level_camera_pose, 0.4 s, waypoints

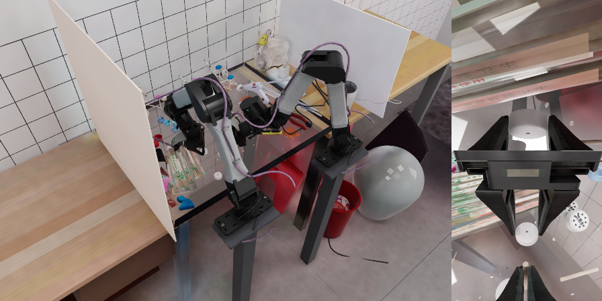R -16 1009 1008, -84 54 -3, -2 1 100, 3. L -90 1056 1007, 36 93 -1, -4 2 100, 29. Camera 1072, 0 73 69, 100 0 0
R496752502416554497498501600003 L477764502536593499496502600029

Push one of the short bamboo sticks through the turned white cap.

R493747502412547497496501600000 L477764502536593499496502600026
